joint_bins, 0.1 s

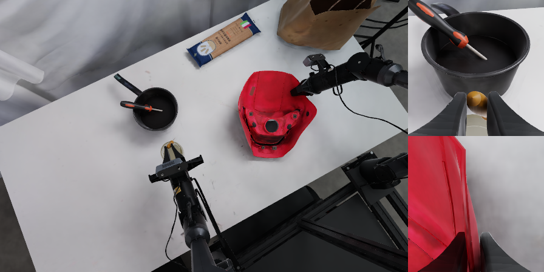R joints -5 105 -54 48 40 -33, 356 -222 70, 25 46 -85, -7 -87 -49, 8. L joints -9 92 -22 1 -42 1, 376 254 138, 91 -12 -40, -14 -99 -2, 14. Camera 233 214 896, 17 -9 -98, -49 -87 0

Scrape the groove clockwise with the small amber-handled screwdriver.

128 128 128 128 128 128 0 128 131 129 128 124 128 0
